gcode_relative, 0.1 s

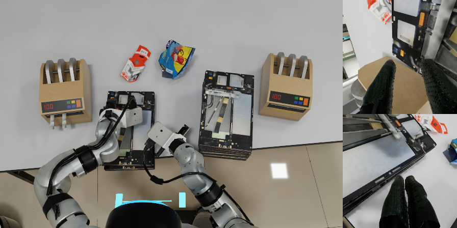R 342 16 82, 70 48 -53, 69 -63 36, 0. L 414 156 89, 75 8 -66, -66 0 -75, 28. Camera 13 -7 944, 40 -2 -92, -2 -100 1

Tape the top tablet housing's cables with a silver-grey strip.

T2 G91 G1 X-2.4 Y0.6 Z-0.6 A-7.0 B1.9 C4.0 S29.0
